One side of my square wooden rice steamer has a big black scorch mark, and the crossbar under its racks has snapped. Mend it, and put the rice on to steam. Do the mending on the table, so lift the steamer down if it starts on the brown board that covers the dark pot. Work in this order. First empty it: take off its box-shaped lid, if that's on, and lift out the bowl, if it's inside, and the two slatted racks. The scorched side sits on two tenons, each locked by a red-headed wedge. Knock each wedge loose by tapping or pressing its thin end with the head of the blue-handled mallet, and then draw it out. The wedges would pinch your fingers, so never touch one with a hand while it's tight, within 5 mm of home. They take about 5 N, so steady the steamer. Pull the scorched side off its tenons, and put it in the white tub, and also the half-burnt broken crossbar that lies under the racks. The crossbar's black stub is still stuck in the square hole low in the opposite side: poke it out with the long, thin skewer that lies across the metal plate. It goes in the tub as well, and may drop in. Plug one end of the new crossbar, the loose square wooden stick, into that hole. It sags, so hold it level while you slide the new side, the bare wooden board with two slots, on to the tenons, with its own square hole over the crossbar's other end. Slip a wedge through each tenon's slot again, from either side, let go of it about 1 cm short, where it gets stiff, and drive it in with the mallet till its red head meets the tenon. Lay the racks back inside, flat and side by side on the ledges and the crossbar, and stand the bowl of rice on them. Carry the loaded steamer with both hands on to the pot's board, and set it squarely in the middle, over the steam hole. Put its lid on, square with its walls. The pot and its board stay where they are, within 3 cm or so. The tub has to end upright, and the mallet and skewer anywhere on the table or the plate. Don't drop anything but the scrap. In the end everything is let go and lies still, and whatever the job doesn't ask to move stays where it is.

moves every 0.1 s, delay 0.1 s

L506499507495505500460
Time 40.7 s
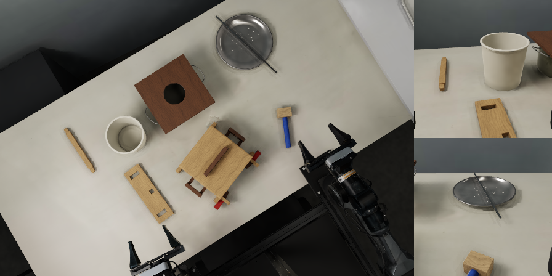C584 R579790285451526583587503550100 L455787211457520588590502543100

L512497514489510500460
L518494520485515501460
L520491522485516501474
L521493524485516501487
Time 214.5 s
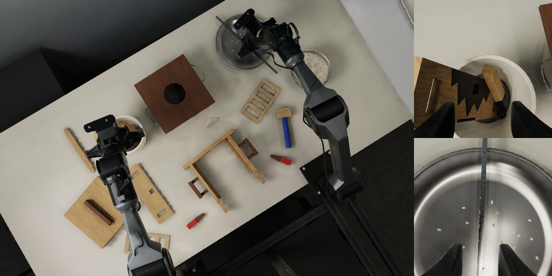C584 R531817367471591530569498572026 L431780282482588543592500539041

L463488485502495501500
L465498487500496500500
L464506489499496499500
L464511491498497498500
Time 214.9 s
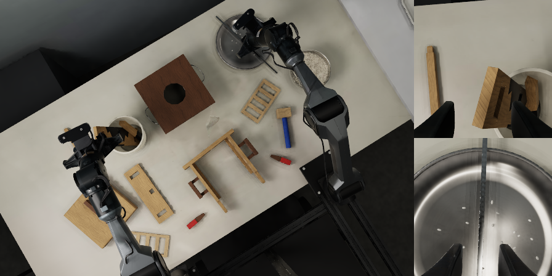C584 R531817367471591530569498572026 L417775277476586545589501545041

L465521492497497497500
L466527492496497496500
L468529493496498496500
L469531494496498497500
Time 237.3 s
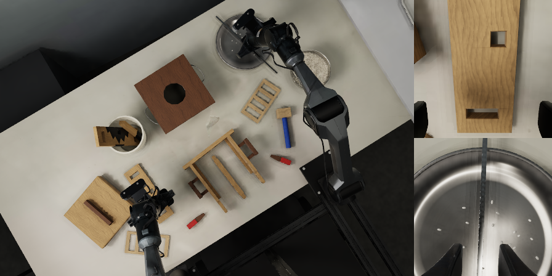C584 R531817367471591530569498572026 L457818228500600499581501559081

hold
hold
hold
L499516500
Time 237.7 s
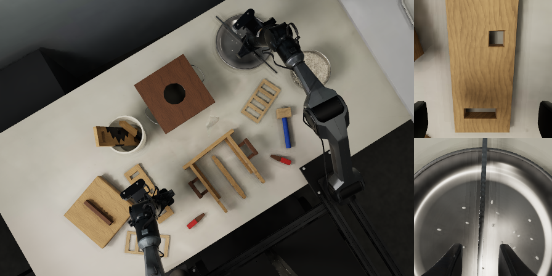C584 R531817367471591530569498572026 L458818228501600499580500559081

L499530500
L499538501
L499526502
L499516503
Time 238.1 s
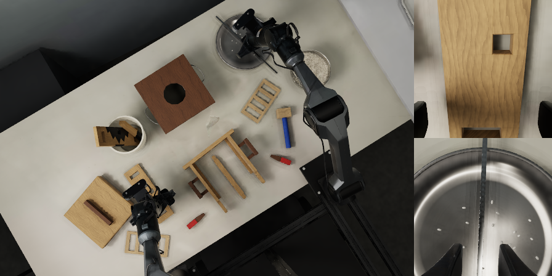C584 R531817367471591530569498572026 L457828227501600498580500559081

L499512502
L500510501
L500508500
L500504500500500500493
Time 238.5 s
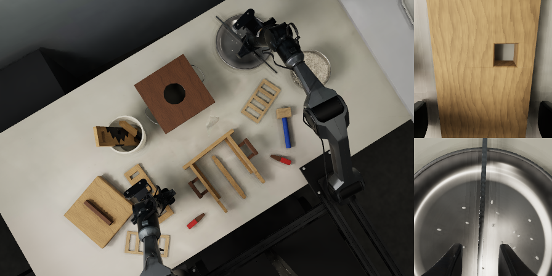C584 R531817367471591530569498572026 L457832228501600499580500559081

L500503501500500500493
L500503501500500500474
L501503501500500500477
L502503501500500500488
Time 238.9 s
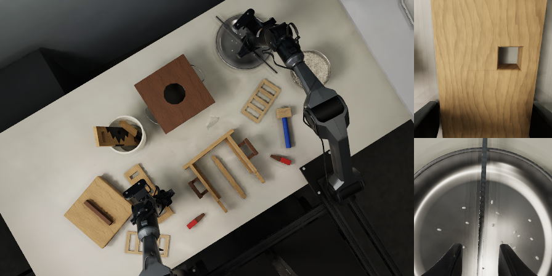C584 R531817367471591530569498572026 L457832228501600499580500560062

L502502500500500500493
L502502500500500500493
L502502500500500500493
L502498500
L502493500
L502482500
L502470500
L501473502
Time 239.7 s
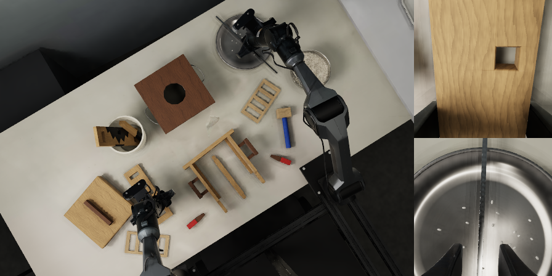C584 R531817367471591530569498572026 L457830227501600499580500560060

L500482504
L500490504
L499492504
L499492505
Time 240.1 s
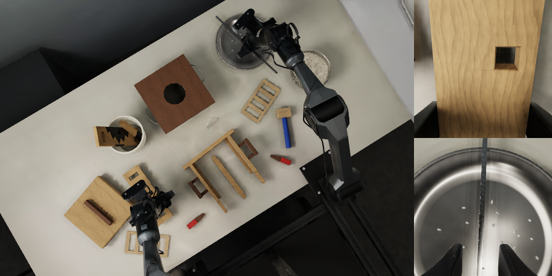C584 R531817367471591530569498572026 L457827227502600498580500560060

L499492505
L499492505
L499492505
L499493505
L499492505
L499494504
L500495503
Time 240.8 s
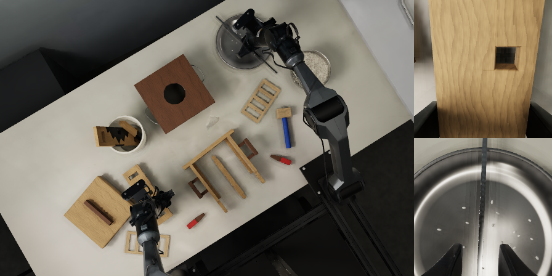C584 R531817367471591530569498572026 L457826227501600499580500560060

L500495503
L500495503
L500495503
L500495503
L500496503
L500498502
